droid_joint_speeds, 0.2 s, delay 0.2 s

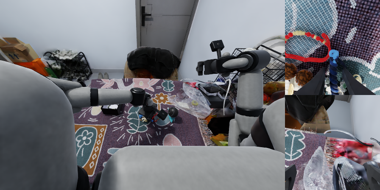R joints -7 24 19 -142 46 89 19, 551 -282 265, 82 -7 -57, 2 -99 16, 89. L joints -52 38 -80 -112 -20 31 -64, 392 21 17, -6 -10 -99, -83 56 -1, 21. Torso joints 558. Base. Camera 65 58 550, 70 1 -72, 1 -100 0

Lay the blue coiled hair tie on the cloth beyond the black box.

[0.00, 0.00, 0.00, 0.00, 0.00, 0.00, 0.00, 0.01, 0.00, 0.00, 0.00, 0.00, 0.00, 0.00, -0.01, 0.81, 0.000, 0.000, 0.000, 0.00]
